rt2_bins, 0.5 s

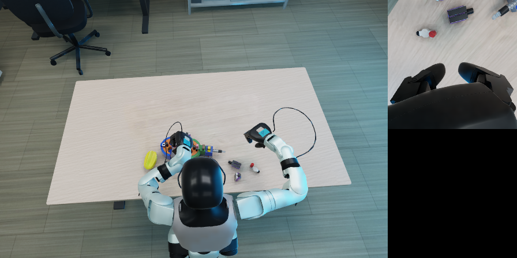R 299 -247 174, -1 1 -100, 70 71 0, 19, tips -10 69 125, -10 95 123, -47 42 56. L 315 112 137, 9 55 -83, 87 -45 -20, 11, tips 9 71 124, 9 90 127, 46 40 54. Camera -112 27 1105, 47 -1 -88, -5 -100 -2

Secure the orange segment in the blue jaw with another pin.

0 128 128 128 128 128 128 188 128 128 128 128 128 128 128 128 128 151 158 127 173 87 153 255 128 128 128 128 128 128 128 128 128
